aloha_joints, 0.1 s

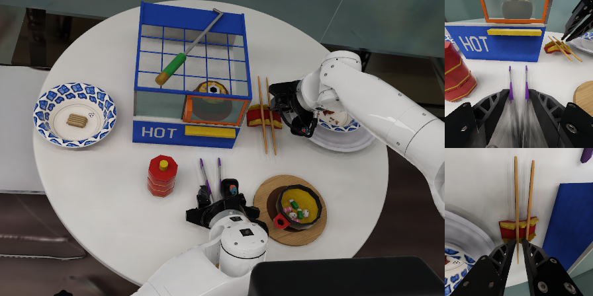R joints -20 -51 3 -61 -56 -40 28, 596 -225 50, 33 24 -91, 9 95 29, 8. L joints 78 -82 -28 -90 -44 12 69, 411 -59 10, 85 1 -53, 1 -100 0, 33. Camera 5 141 856, 50 -23 -83, -13 -97 19
[1.363, -1.437, -0.493, -1.569, -0.776, 0.217, 1.199, 0.47, -0.352, -0.886, 0.048, -1.069, -0.974, -0.693, 0.489, 0.11]

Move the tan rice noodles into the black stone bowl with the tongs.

[1.383, -1.447, -0.516, -1.570, -0.751, 0.231, 1.184, 0.46, -0.342, -0.874, 0.054, -1.085, -0.961, -0.702, 0.504, 0.11]
